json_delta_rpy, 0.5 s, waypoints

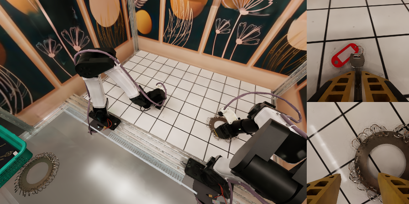R 222 -292 66, 18 37 -91, 86 -52 -4, 52. L 277 77 13, 77 -7 -64, -9 -100 0, 6. Camera -185 -131 637, 54 30 -79, 49 -87 0

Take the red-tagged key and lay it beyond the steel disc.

{"right": {"position": {"x": 51.9, "y": 45.3, "z": 33.5}, "rotation": {"roll": 12.0, "pitch": -4.7, "yaw": 8.8}, "grip": 0.47}, "left": {"position": {"x": 30.2, "y": -41.6, "z": 66.7}, "rotation": {"roll": 1.3, "pitch": 1.8, "yaw": -20.4}, "grip": 0.00}}
